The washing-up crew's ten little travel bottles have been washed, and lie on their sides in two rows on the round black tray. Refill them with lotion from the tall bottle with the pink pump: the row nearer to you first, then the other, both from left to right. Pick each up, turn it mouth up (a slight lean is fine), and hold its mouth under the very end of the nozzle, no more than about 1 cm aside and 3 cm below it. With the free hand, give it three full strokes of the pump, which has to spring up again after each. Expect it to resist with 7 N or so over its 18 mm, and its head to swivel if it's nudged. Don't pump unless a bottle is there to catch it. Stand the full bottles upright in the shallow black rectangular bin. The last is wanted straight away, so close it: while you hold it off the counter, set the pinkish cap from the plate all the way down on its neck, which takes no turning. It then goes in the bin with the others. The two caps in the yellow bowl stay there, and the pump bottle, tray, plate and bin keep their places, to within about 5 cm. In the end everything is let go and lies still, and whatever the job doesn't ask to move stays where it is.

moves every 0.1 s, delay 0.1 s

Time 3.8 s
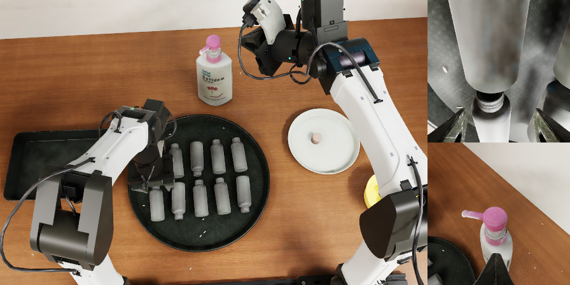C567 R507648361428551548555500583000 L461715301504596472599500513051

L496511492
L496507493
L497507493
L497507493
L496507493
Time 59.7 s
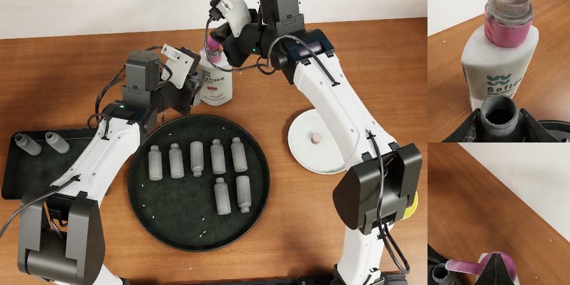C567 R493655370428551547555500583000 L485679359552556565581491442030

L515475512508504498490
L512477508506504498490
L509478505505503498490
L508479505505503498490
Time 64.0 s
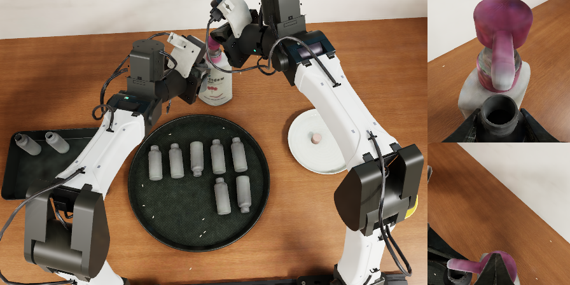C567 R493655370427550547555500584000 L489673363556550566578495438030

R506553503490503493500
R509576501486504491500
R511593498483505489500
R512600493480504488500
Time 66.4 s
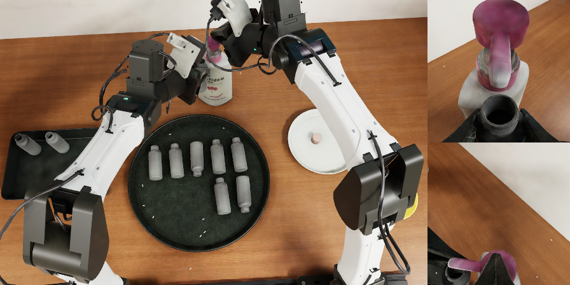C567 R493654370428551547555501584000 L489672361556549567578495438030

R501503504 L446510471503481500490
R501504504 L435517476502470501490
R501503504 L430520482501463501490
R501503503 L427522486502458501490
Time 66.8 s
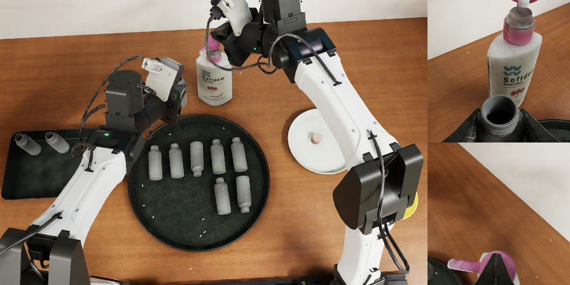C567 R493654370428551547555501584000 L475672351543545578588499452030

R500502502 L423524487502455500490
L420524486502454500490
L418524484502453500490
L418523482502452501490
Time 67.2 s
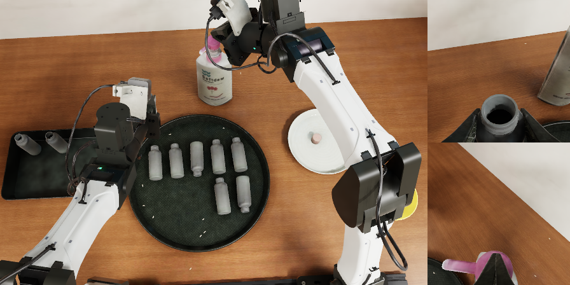C567 R493655371429552547556501583000 L455677346508540591600502491030

L418522480503452501490
L418521478504452501490
L417522476504452501490
L419530474502453500490
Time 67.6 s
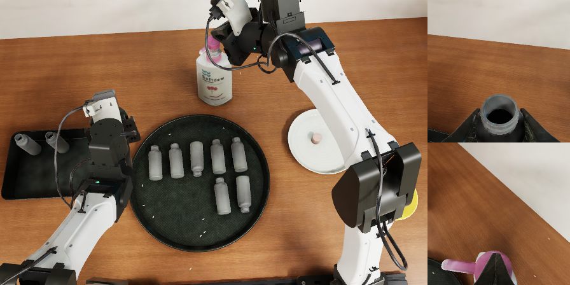C567 R493655371429552547556500583000 L433679341466533588594503535030

L421538472501453500490
L437550476500462500490
L451560481500470501490
L469564486496481500490
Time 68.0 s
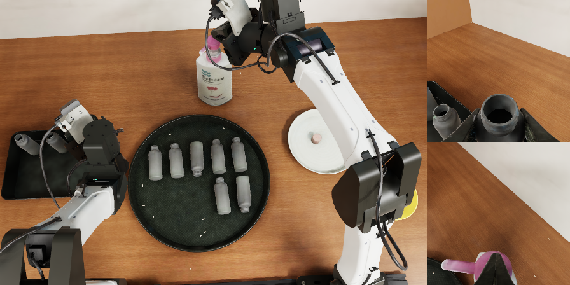C567 R493655371429552547556500583000 L412686337433527569572499569030

L481562489494488500490
L488546493495493500490
L490537495495495500490
L491526494496496499490
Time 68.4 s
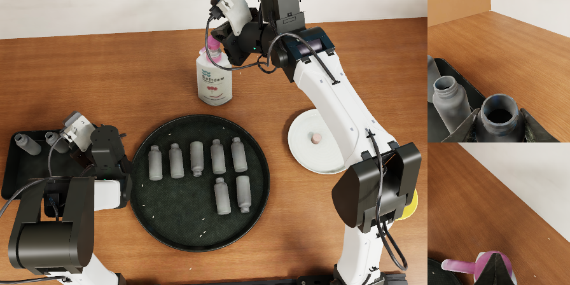C567 R493655371429552547556500583000 L407700337427528562565500576030

L492518494497496499490
L493514495498496500490
L493513495498496500490
L493514495498497500490
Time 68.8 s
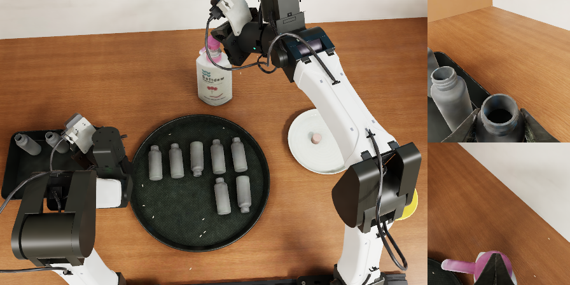C567 R493655371429552547556500583000 L407702336426528561564501577030

L493513495498497500490
L495511495498497499490
L497506497
L498503498
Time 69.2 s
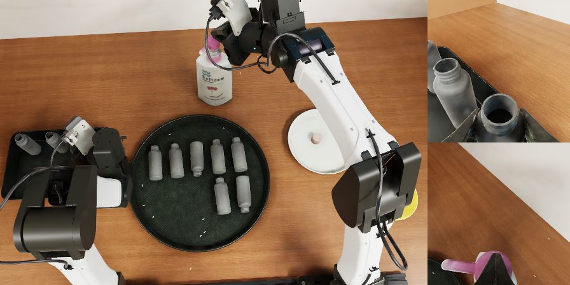C567 R493655371429552547556500583000 L406705335425529559562501578030

L499503498
L499502499
hold
hold
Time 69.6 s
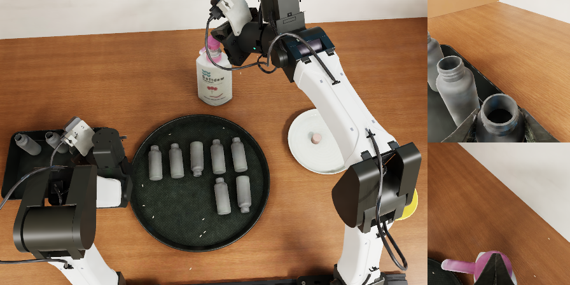C567 R493655371429552547556500583000 L405705335424530558561501579030

hold
hold
L500500501500501500526
L500500500500501500526
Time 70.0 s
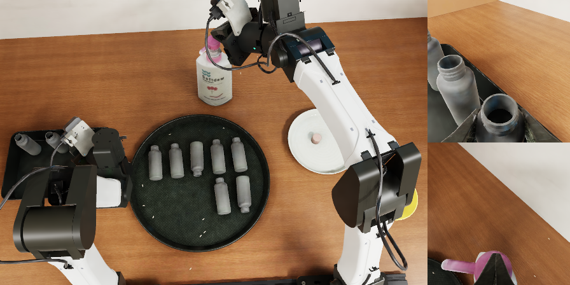C567 R493655371429552547556500583000 L405706335424530558561502579032

L501500501500501500520
hold
hold
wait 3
L506490497
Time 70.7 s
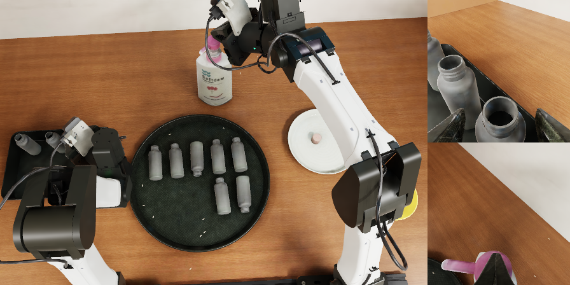C567 R493655371429552547556500583000 L405706335424530558561502579054

L510480493
L523464485498502499500
L535449481498504497500
L549457479493509491500
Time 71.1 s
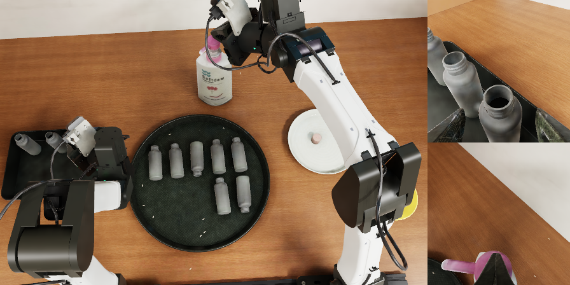C567 R493655371429552547556500583000 L410703332427537557564510576054

L556471481489512486500
L564479489488514481500
L569481495488515478500
L573485496486515476500
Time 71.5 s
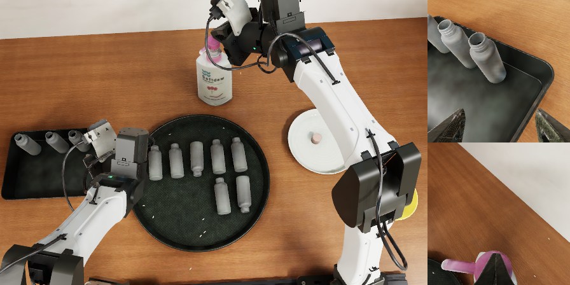C567 R493655371429552547556500583000 L428699321441561553577523560054

L575489494484514475500
L577494492481513475496
L578501489477512476500
L579507486473511477500
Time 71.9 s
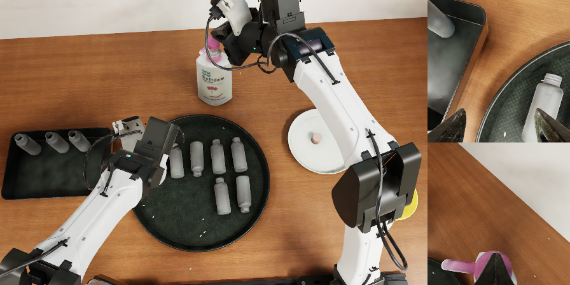C567 R493655371429552547556500583000 L450698316464584540590520540052

L580508484472510477500
L579510483471509478500
L578512480469508480500
L572512481471506482500
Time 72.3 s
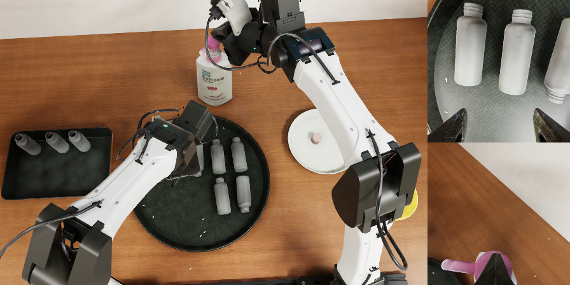C567 R493655371429552547556500583000 L473702311484598511597513523051

L567511482473505484500
L556508484477503487500
L548507486481502489500
L536503489486501492500
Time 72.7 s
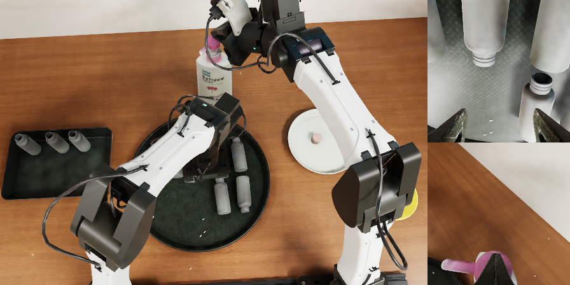C567 R493655371429552547556500583000 L491707306497598482599506514051

L528501492490500494500
L518498495494500495500
L512496497497500497500
L508495498
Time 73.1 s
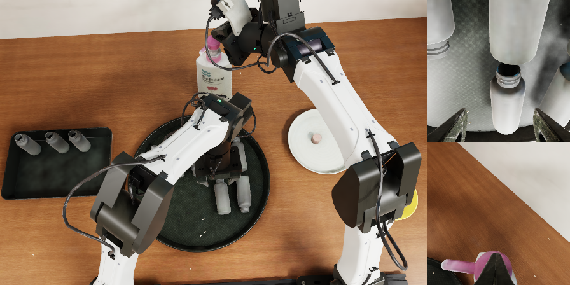C567 R493655371429552547556500583000 L498709304502596472599502514051

L506495499
L505496499
L505497498
L504498499
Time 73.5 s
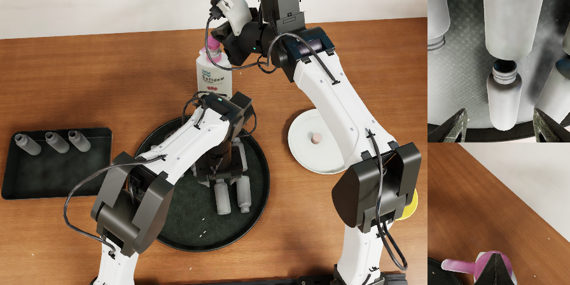C567 R493655371429552547556500583000 L499708304503596471599501514051

L503499499
hold
hold
hold
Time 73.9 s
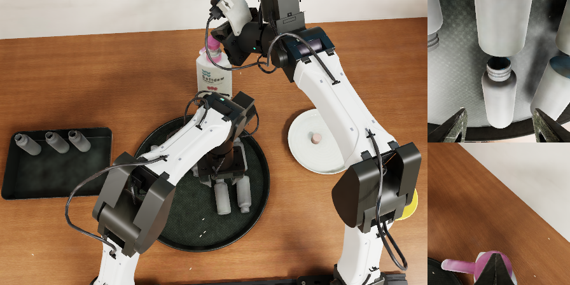C567 R493655371429552547556500583000 L500708304503596471599501513051

hold
L499508497
L498515495
L498524493
L496530491
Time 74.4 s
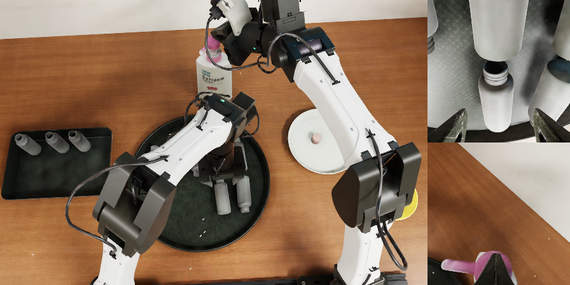C567 R493655371429552547556500583000 L500710304504596472599500513051

L496528493
L496525494498500502500
L496517494
L495511494
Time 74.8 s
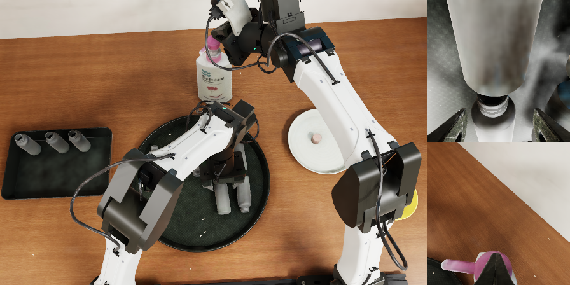C567 R493655371429552547556500583000 L501717304504596472599500513051

L495508494
L495507495
L495507495
L495507495
L496505496
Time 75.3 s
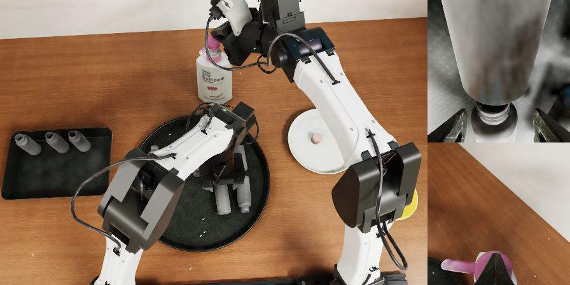C567 R493655371429552547556500583000 L500718303503596471599500513051

L498503498
L499501499
hold
hold
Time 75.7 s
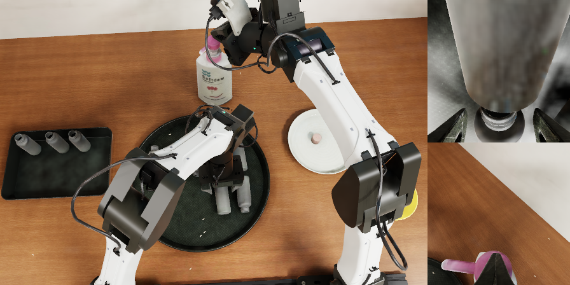C567 R493655371429552547556500583000 L500719302503596471599501513051

hold
hold
L500500501500500500460
L500500501500500500460
L500499500500500500470
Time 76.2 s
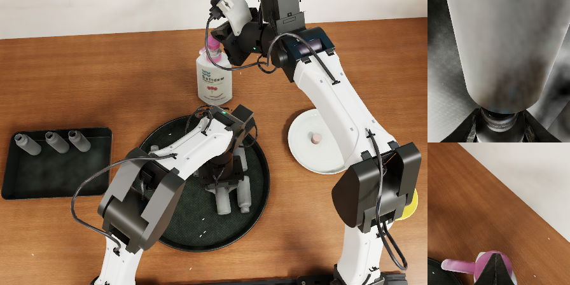C567 R493655371429552547556500583000 L500719302503596470599501513031

L500500500500500500470
L500500501500500500470
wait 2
L500487500
L500474501
L497456513508503496490
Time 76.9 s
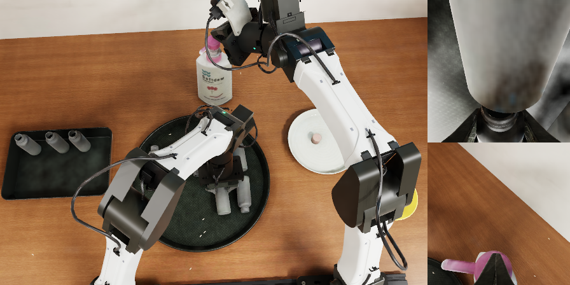C567 R493655371429552547556500583000 L499719301502595469599503513030

L498441530519507491490
L492437544529513487490
L486439554536516485490
L480448557539518485490
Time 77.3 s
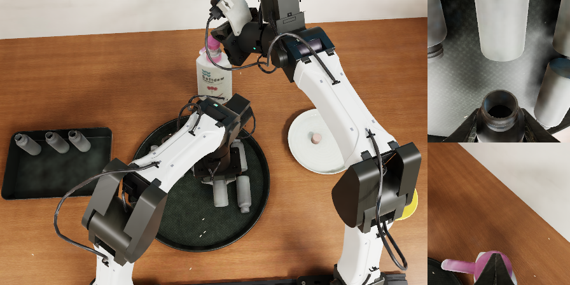C567 R493655371429552547556500583000 L499706308508598484600493507030

L473457548536519489490
L472462544534520491490
L473462543535521492490
L475460542535522492490
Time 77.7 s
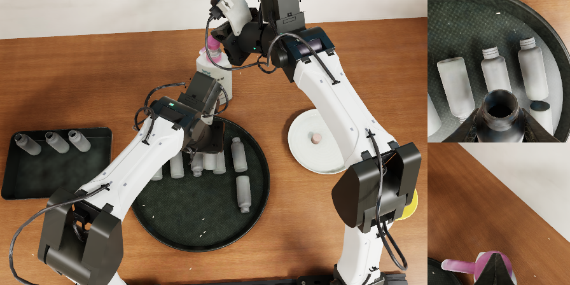C567 R493655371429552547556500583000 L492694327525594524597478486030

L477459539535522491490
L481459538535523491490
L485460536534523491490
L496463535531522493490
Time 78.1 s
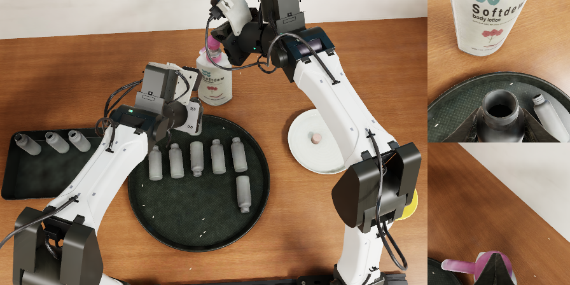C567 R493655371429552547556500583000 L483682346541572556589480459030

L506466534529520494490
L516478529522517497490
L519491526515512500490
L516492522510508501490
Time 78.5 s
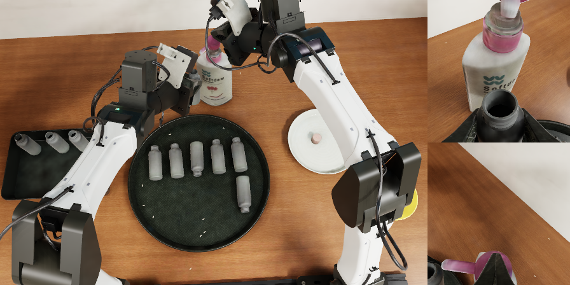C567 R493655371429552547556500583000 L485676356553555565582488444030

L514482520511505500490
L512478513510505499490
L509480508507504500490
L505483506505503500490
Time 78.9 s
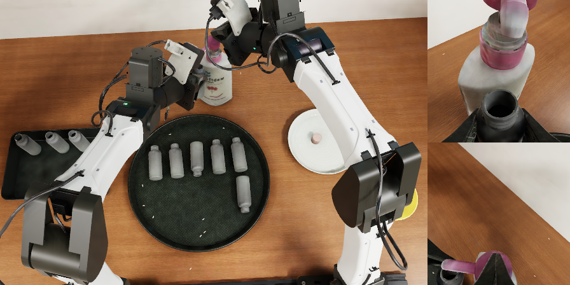C567 R493655371429552547556500583000 L487677361554552566580492441030

L505483505505503500490
L505485504505503500490
L504486504504503500490
L504488503503502499490
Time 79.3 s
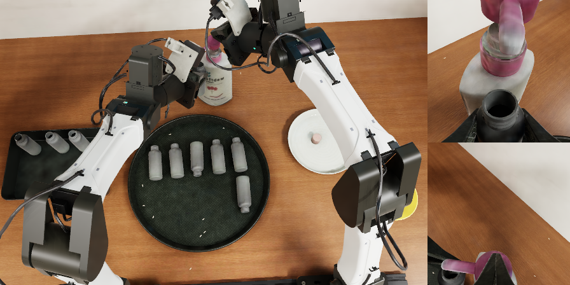C567 R493655371429552547556500583000 L488675362555551567580494440030

L503493501
L502498500
hold
hold
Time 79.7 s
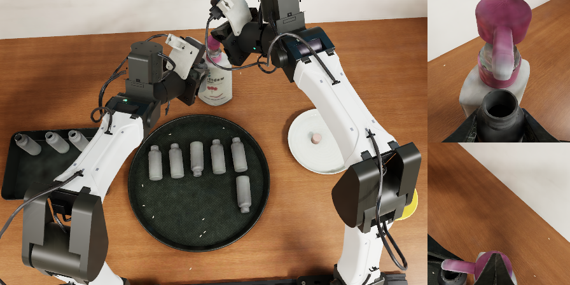C567 R493655371429552547556500583000 L489673362556549567579494438030

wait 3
R502526499496501498500
R504553499491502495500
R507574495487503493500
R511592491482504490500
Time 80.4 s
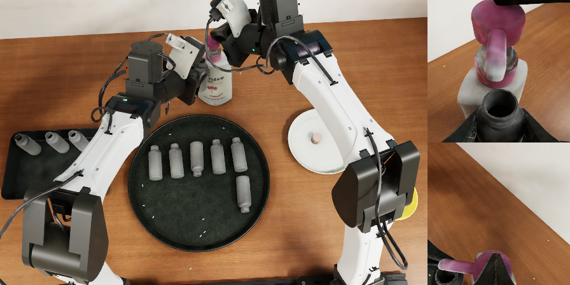C567 R493657372428550548556499583000 L489673362556549567578494438030

R513594489480505489500
R513591489480505488500
R513589489480505488500
R512588490480505488500
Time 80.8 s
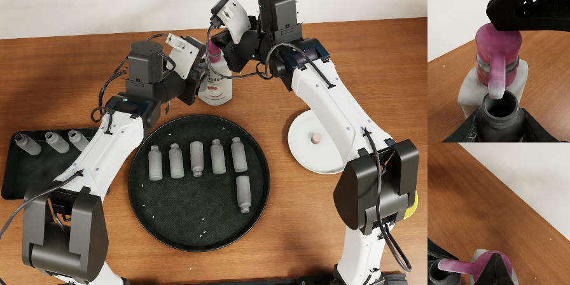C567 R493660372428550548555499583000 L489673362556549567578494438030

R507552494486503492500
R502516498493501497500
R500498498496500498500
R498478500500500500500
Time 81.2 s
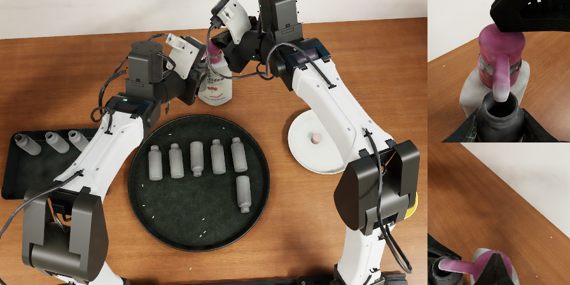C567 R493660371428551548555500583000 L489673362556549567578494438030

R498487500
R499501500
R501528501495501497500
R503549501491502495500
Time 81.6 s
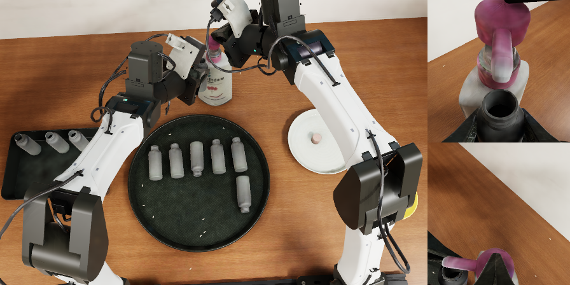C567 R493656371428551547555500583000 L489673362556549567578494438030

R507571498487503492500
R510593494481505489500
R512598491480505488500
R512593492481505489500
